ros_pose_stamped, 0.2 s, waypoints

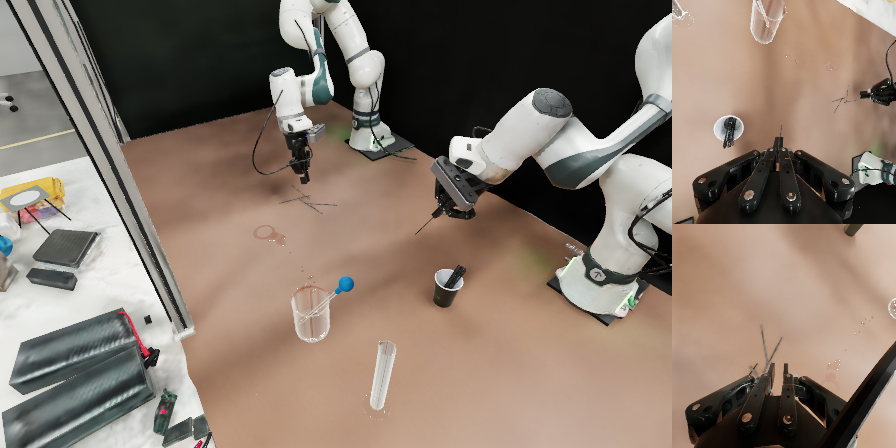R 462 -259 122, -1 30 -95, 74 64 20, 17. L 347 231 251, 11 -41 -90, -2 -91 41, 2. Camera 924 659 789, -41 -64 -65, -84 54 0
right_pose: {position: {x: 0.4615, y: -0.2592, z: 0.1224}, orientation: {x: -0.400, y: -0.904, z: -0.139, w: 0.064}}
right_gripper: {position: 0.0168}
left_pose: {position: {x: 0.3475, y: 0.2313, z: 0.2506}, orientation: {x: 0.976, y: 0.004, z: 0.057, w: 0.212}}
left_gripper: {position: 0.0021}

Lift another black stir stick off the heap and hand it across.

right_pose: {position: {x: 0.4754, y: -0.2816, z: 0.1070}, orientation: {x: -0.355, y: -0.925, z: -0.122, w: 0.049}}
right_gripper: {position: 0.0163}
left_pose: {position: {x: 0.3399, y: 0.2558, z: 0.2498}, orientation: {x: 0.982, y: 0.006, z: 0.062, w: 0.177}}
left_gripper: {position: 0.0001}
